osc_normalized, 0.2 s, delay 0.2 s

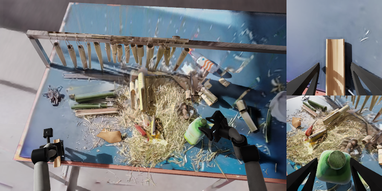R 464 -262 202, 53 68 -51, 77 -63 -3, 61. L 399 478 16, 41 8 -91, 21 -98 1, 59. Camera 42 20 1220, 49 0 -87, 1 -100 0

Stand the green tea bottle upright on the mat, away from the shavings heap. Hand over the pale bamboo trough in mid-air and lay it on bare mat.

[0.006, 0.002, -0.005, 0.005, 0.000, -0.007, 0.52, 0.000, 0.000, 0.000, -0.010, 0.003, 0.016, 0.58]
